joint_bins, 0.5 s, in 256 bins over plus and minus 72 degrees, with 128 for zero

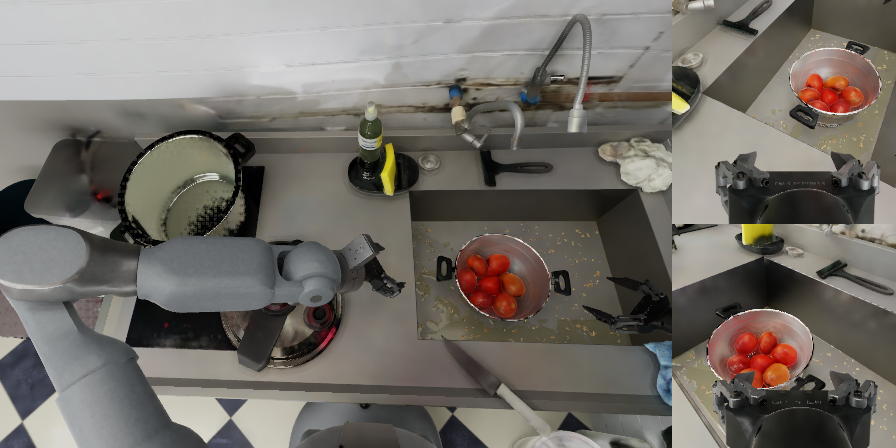R joints -144 18 88 87 52 3 -57, 364 -508 51, 57 54 -62, 70 -72 1, 91. L joints 142 52 -91 -121 -109 27 -22, 408 -62 91, 31 -53 -79, -87 -49 -2, 90. Camera 139 6 899, 42 8 -91, 3 -100 -7

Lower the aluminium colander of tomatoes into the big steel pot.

122 95 103 93 151 161 122 226 134 172 134 169 118 134 141 224
